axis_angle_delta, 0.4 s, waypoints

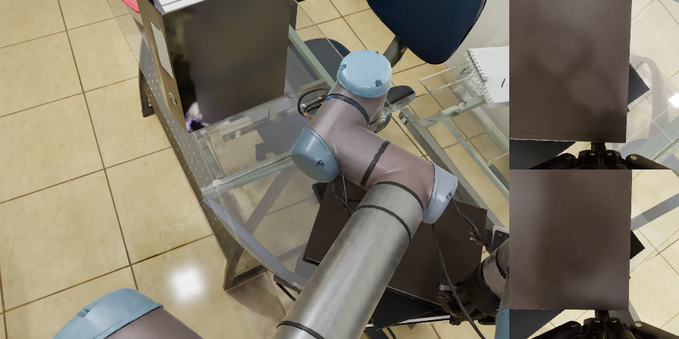R 241 -385 87, -5 8 -100, -69 -73 -3, 0. L 586 -363 87, 8 -15 -99, 69 72 -5, 0. Camera 204 -3 871, 48 -19 -86, -38 -92 -1

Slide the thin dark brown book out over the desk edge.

right position: 0.5 -3.5 0.0; rotation: -0.18 -0.13 0.97 11.6
left position: -0.5 3.4 0.0; rotation: 0.34 0.21 0.91 12.4; gripper: 0.0
